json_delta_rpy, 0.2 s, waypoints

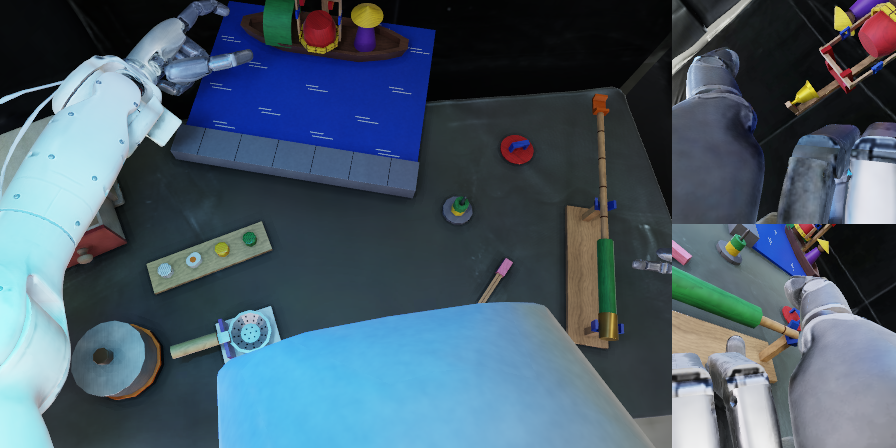R 319 -449 110, 44 90 -2, 0 2 100, 51, tips -47 -67 201, -45 -127 201, -20 -77 98, -1 -80 91, 17 -86 81. L 692 143 227, 19 -89 -41, 93 30 -21, 95, tips -62 47 198, -65 158 196, -20 75 101, 0 78 94, 18 84 83. Camera 173 44 791, 36 -4 -93, -11 -99 0

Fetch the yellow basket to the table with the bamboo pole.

{"right": {"position": {"x": -3.6, "y": 2.8, "z": -0.8}, "rotation": {"roll": 0.5, "pitch": -0.1, "yaw": 0.0}, "thumb": {"thumb_x": -0.4, "thumb_y": 0.8, "thumb_z": 0.1}, "index": {"index_x": -0.3, "index_y": -0.8, "index_z": 0.1}}, "left": {"position": {"x": 0.0, "y": 0.4, "z": -0.3}, "rotation": {"roll": 0.1, "pitch": 0.0, "yaw": 0.0}}}
